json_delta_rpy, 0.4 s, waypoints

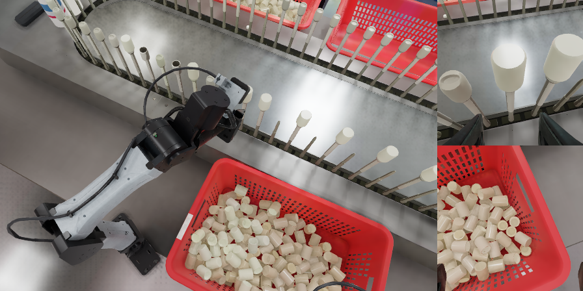R 274 -279 307, 50 1 -87, -1 -100 -2, 98. L 420 234 348, 82 13 -55, 15 -99 -1, 43. Camera 157 14 937, 27 27 -92, 72 -69 0

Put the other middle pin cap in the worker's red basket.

{"right": {"position": {"x": 0.1, "y": 0.0, "z": 0.2}}, "left": {"position": {"x": 50.4, "y": 7.6, "z": 1.4}, "rotation": {"roll": 0.0, "pitch": -0.1, "yaw": -0.3}, "grip": 0.44}}
